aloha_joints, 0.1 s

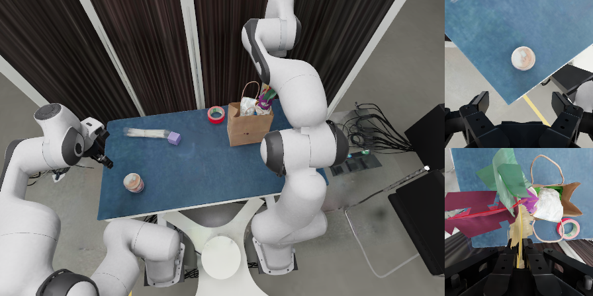R joints 2 11 -5 -85 0 95 135, 615 -278 437, -1 -2 -100, 5 100 -2, 4. L joints -17 -48 37 -145 27 102 -5, 307 427 350, 0 1 -100, -59 -81 0, 82. Camera -133 -22 1202, 47 -3 -88, -9 -100 -2
[-0.292, -0.832, 0.649, -2.523, 0.477, 1.780, -0.080, 0.97, 0.032, 0.188, -0.084, -1.477, -0.004, 1.658, 2.357, 0.05]

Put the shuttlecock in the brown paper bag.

[-0.292, -0.832, 0.649, -2.523, 0.477, 1.780, -0.080, 0.97, 0.026, 0.147, -0.083, -1.614, 0.012, 1.767, 2.340, 0.00]
